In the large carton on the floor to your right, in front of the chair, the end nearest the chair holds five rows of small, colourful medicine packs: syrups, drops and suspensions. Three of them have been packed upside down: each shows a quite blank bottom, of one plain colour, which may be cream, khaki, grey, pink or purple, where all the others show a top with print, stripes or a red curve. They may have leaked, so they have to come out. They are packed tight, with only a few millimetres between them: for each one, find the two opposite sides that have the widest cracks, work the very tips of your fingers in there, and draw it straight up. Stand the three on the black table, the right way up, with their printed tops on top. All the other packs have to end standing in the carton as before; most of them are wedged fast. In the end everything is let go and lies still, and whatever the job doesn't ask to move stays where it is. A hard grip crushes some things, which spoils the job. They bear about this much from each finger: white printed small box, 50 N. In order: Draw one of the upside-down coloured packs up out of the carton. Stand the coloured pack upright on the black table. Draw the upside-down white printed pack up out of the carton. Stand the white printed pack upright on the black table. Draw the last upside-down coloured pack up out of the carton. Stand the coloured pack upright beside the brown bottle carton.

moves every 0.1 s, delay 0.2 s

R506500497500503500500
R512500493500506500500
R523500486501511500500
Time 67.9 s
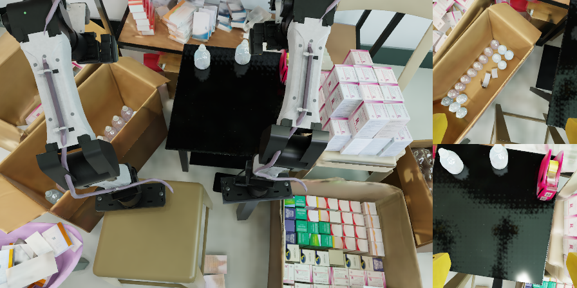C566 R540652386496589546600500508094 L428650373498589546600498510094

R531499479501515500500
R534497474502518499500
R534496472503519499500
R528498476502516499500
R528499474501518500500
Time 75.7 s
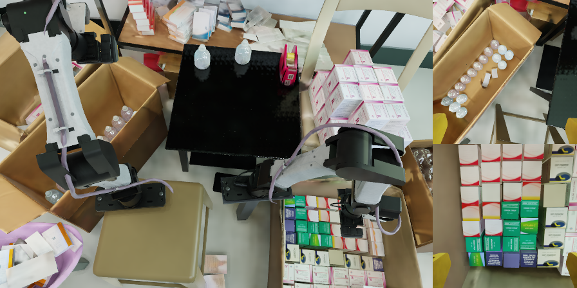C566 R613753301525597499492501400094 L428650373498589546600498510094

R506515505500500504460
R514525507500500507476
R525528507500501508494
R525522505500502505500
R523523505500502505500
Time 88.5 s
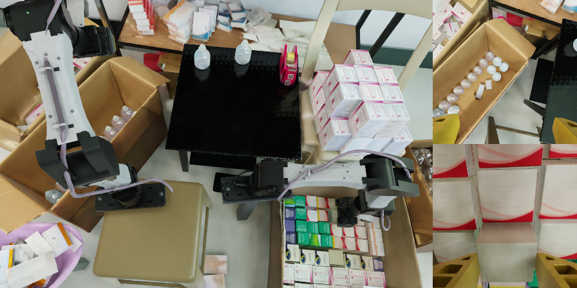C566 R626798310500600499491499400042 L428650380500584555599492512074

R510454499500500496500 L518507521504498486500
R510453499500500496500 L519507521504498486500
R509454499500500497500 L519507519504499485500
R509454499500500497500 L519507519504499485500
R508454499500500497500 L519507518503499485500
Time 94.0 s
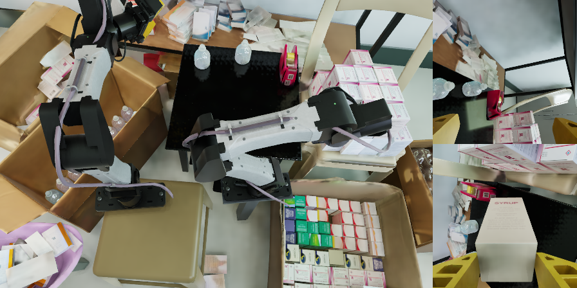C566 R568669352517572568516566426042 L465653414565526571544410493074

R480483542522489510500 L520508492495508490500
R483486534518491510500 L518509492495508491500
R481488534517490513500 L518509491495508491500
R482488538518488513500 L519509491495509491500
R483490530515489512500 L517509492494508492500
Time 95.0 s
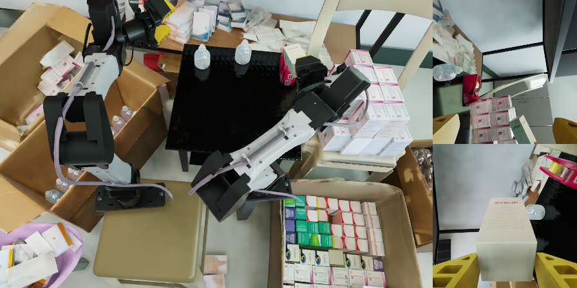C566 R556661382486533593525592471042 L475654410579513560524404489074

R452496517509476519500 L520512482491512491500
R450497510507476519500 L520512481491513491500
R449498505504475518500 L520511481491513492500
R463499499501482514500 L516511485492510494500
R466500497499483512500 L515511484492510494500
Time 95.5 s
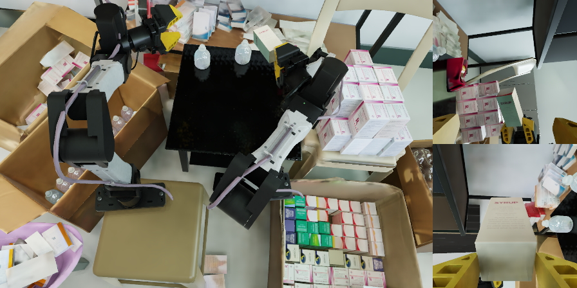C566 R541661390458515590516598491042 L480656406586507551514402490074

R466499496501483511500 L515510482493511494500
R464498496502482510500 L518512480491513494500
R468501495499483510500 L520514478490513494500
R476502495498486508500 L524513479491513494500
R481501496498489506500 L528513480491513495500
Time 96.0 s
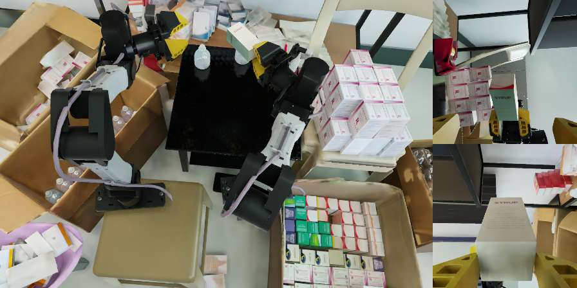C566 R527660390439504579505600499042 L484657401591502541506400492074

R488501497498493504500 L531513487490511496500
R493500498499495502500 L533512492491508497500
R497500498499497501500 L534509498493505498500
R498499499500497500500 L532506503495502499500
R498499499500497500500 L521502506
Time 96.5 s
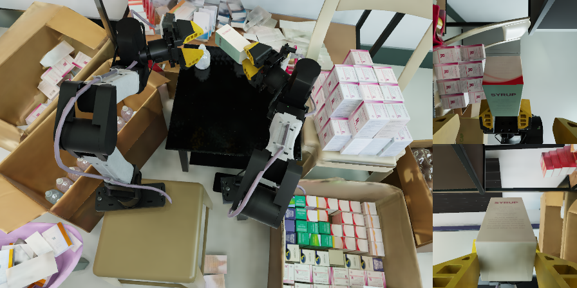C566 R521661389432501574499600497042 L496660396596500528500400498074

R498499498500497500500 L518496510
R498499498501497500500 L517494510
R498499499501497500500 L519495509
R498499499 L516496508
R498499499 L511495508
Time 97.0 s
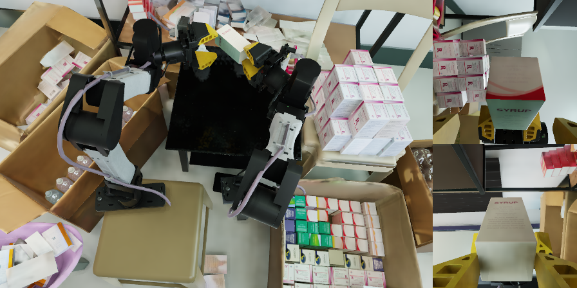C566 R521661389432501573499600497042 L504662396596501526500400502074

R498499498 L510495507
R498499498 L511495507
R498499498 L513496506
R498499499501497499500 L513496506
R498499499 L511496506
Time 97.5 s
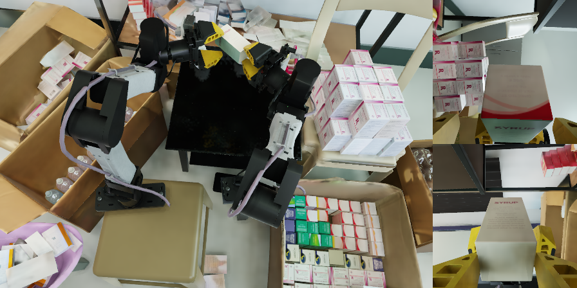C566 R521661389432501573498600497042 L508662398596501527500400501074

R498499499 L508496505
R499498499 L506496505
R499498499 L505497504
R499498499 L505497503
R499498500 L505496503
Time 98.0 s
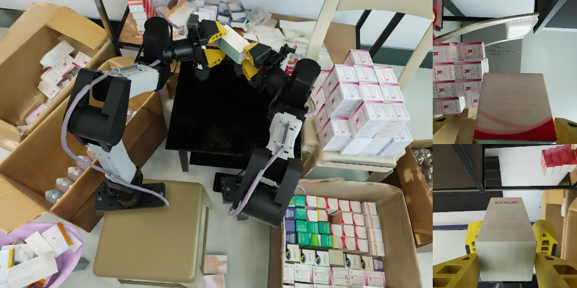C566 R521661389431501573498600497042 L510662398596501527500400501074

R499498500 L505496503
R499498500 L505496503
R499498500 L505496503
R499498500 L505496503
R499497500 L504497502
R499497500 L502499501
R500497500
R500497500
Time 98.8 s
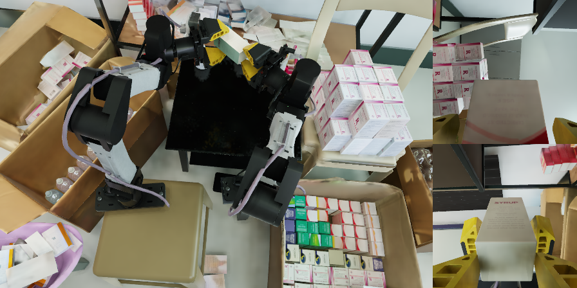C566 R521661389431501572498600496042 L511661399596500527500400501074

R500497500
R500497500
R500496500
R500497500
R500496500
R500496500
R500496500
R500497500
R500497500
R500497500
R500497500
R500496500
R500497500 L500500500500501500495
R501497500 L500499500500501500495
R501497500 L500499500500501500492
R501497501 L500499499500500500492
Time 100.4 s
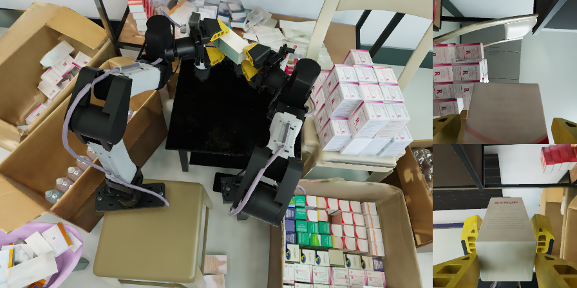C566 R521661389430501572499600497042 L511662399596500527500400502071

R501497501 L500499499500500500492
R501497501 L499500499500500500492
R501497501 L499499499500501500492
R501497501 L499499499500501500492
R501497501 L499499499500500500492
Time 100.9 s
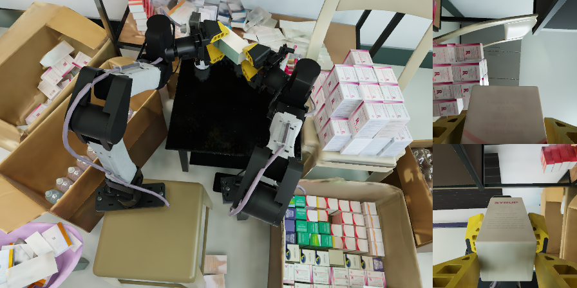C566 R521661389430501571499600497042 L511661399596500527500400501056

R501497501 L499499499500500500492
R501497501 L499500499500500500492
R501497501 L499499499500501500492
R501497501 L499499499500501500492
R501497501 L499499499500500500492
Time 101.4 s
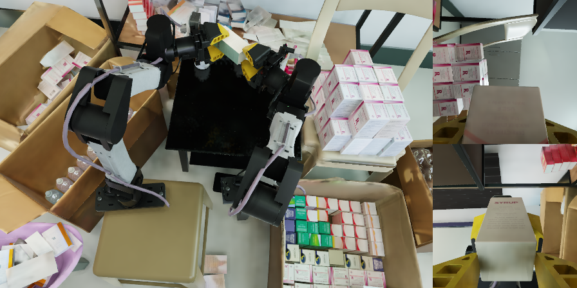C566 R520661389430501571499600497042 L511661399596500527500400502041

R501498501 L499499499500500500492
R501498501 L499500499500500500494
R501498501 L499500499500501500495
R501498501 L499500499500501500495
R501498501 L499499499500501500506
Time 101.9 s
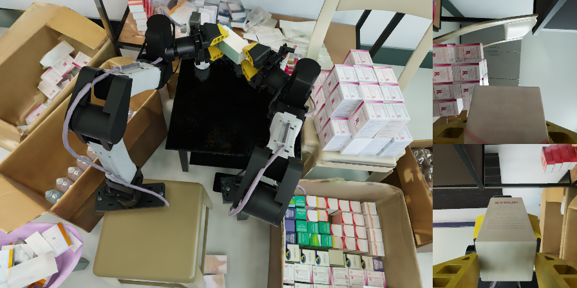C566 R521661389430501571499600497042 L511661399596500527500400502037

R501498501 L499500499
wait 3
R501499500500501500518
R500499500500501500518
R500500500499500500511
R500503499
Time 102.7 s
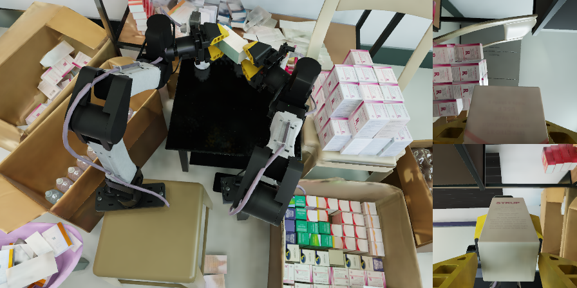C566 R521660389430501571499600498053 L511661400596500528500400502038

R500504499
R500505498
R507505495498502501500
R515504492498504500500
R523503488498507499500
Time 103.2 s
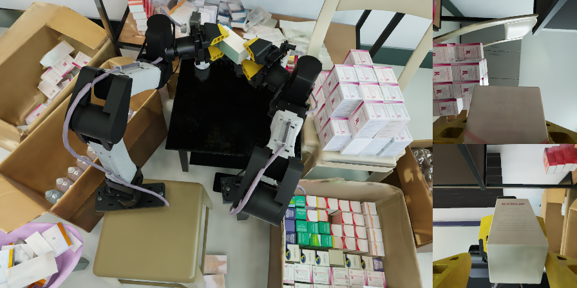C566 R521659389430501571500600499059 L511661399596500527500400502038

R527501487499508498500
R532499488499510495500 L503501500503498501500
R534498490498513494500 L506502501505497503500
R536498491499516490500 L510503503509496505500
R538497492499518487500 L515503504513495507500
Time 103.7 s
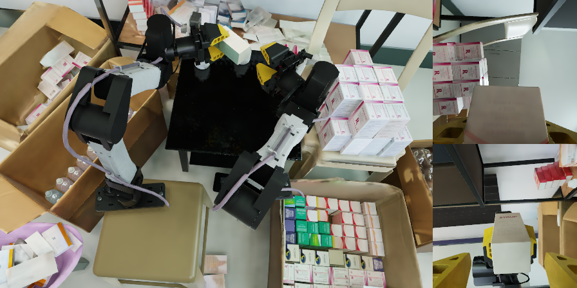C566 R533660386441506581498600491059 L511662399596501527500400502038

R538499491497519486500 L517501505517494508500
R539501490495521484500 L517499507519492509500
R536504485492521483500 L517497509521492510500
R534505482490520483500 L516495509521492510500
R530507477488519483500 L515494509522493510500
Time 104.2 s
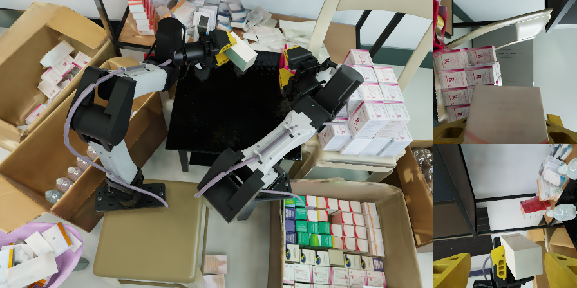C566 R549658381467521592504598479059 L518667398595509530512401491038

R527509473486518483500 L514495508521493511500
R522511467483516483500 L514495507521494511500
R519512464481514484500 L514495507521494512500
R519514462480513485500 L513494506520495512500
R520516460479511485500 L513495506520495512500
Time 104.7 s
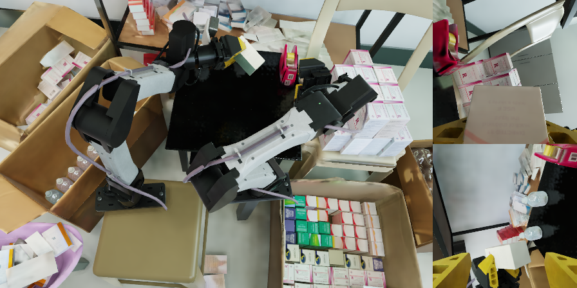C566 R558660370493544589508590456059 L523671399592517537527407474038

R522519460479510487500 L511494506520496511500
R525521461479509489500 L511494505519496511500
R522521469482506492500 L508493505516497509500
R522521469483505494500 L508493505514497508500
R521522467483505497500 L507492505514498508500
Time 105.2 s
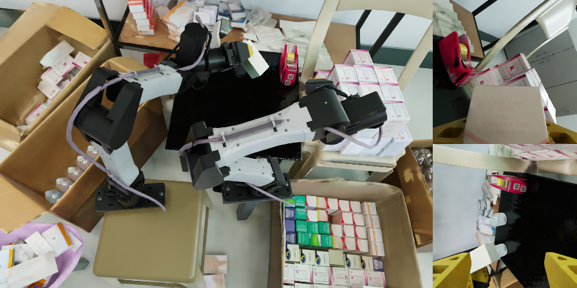C566 R565664356513562577510576436059 L527673398588523541540417461038

R522522466483506498500 L508492504514498508500
R521523464483505499500 L508493502514498508500
R519523462483505501500 L508493502513498508500
R518524460483505502500 L508493502513498509500
R512520470486503502500 L506490504511499506500
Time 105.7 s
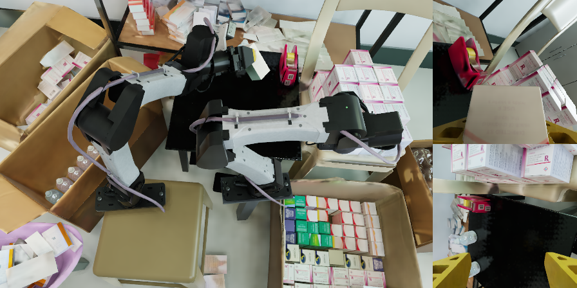C566 R576670342525577559505560420059 L530676397585529544550428452038

R509519470487502503500 L506489504512499506500
R511520466487503504500 L507490503512499506500
R513522460486504505500 L508492501512499508500
R508518469489502504500 L507491501510499506500
R509519469489501504500 L506490502511499506500
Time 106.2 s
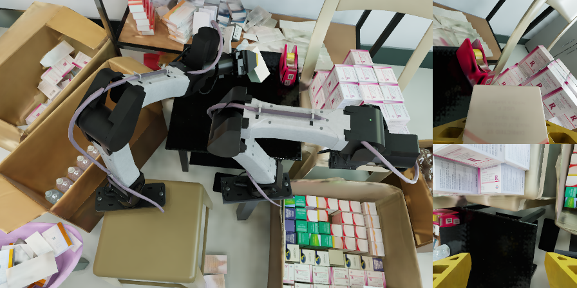C566 R582676330526585546499548412059 L531677397582533546556436446038

R511520467489502505500 L506490503511499506500
R514523463488502506500 L507491502512500507500
R509520471491502506500 L506490502510500506500
R510521473492501506500 L506491502510499506500
R513523472492501506500 L506491502511499507500
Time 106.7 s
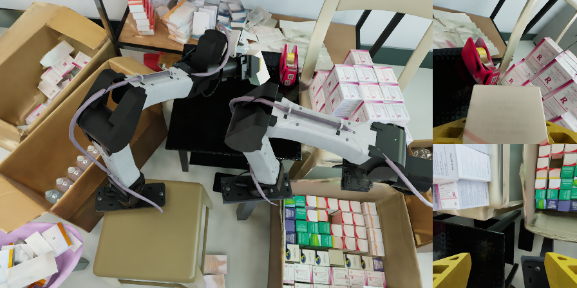C566 R589683317523591533494536407059 L532679396580537548560446441038

R517527468491501507500 L506491501512500508500
R509523476493501507500 L505490502510500506500
R510523477494500506500 L505489502511500506500
R513525476494500506500 L506489502511500506500
R518531473494500507500 L507490500511500507500
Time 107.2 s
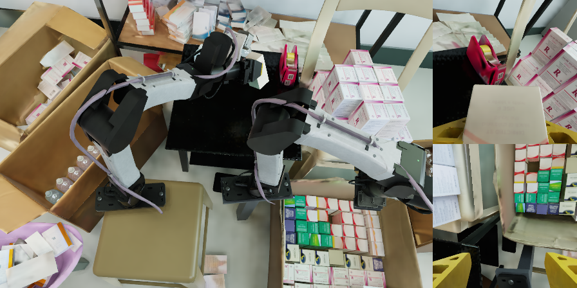C566 R598691306519595524492526404059 L533681394577541550564457436038

R510526480495500507500 L506489501510500506500
R508527481495500507500 L505490502510500506500
R511529479494500506500 L505490502511500507500
R514535476494500507500 L505491501511500508500
R506530482496501508500 L505490501510500506500
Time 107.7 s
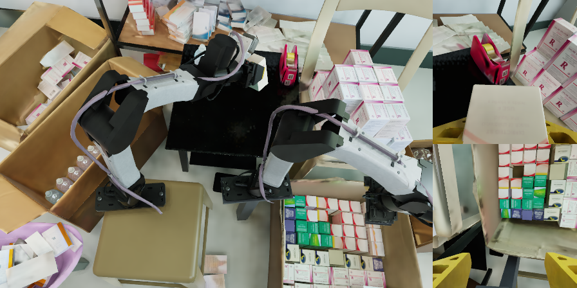C566 R606699299516597518492520402059 L534682393574544551566467433038

R505530483496501507500 L505490502510500506500
R508532481495500506500 L505492501510500507500
R510538478495500507500 L505493500511501508500
R502533483496500508500 L505492501509501506500
R500533484496501507500 L504495502509501506500
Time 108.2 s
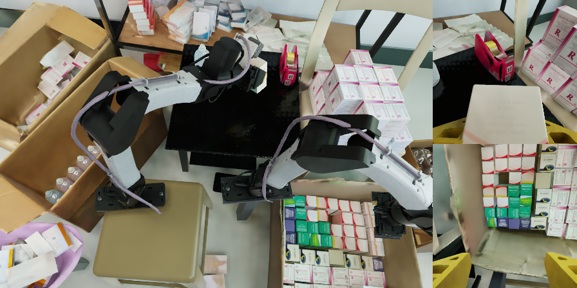C566 R614710291512598512492513401059 L535684392571547552567478429038

R502535483496500506500 L504499502510500507500
R504542481495500507500 L505503500510501508500
R498536487497500508500 L505504500508501507500
R496536488497501508500 L503511501507500506500
R498538487496501506500 L502517501506500505500
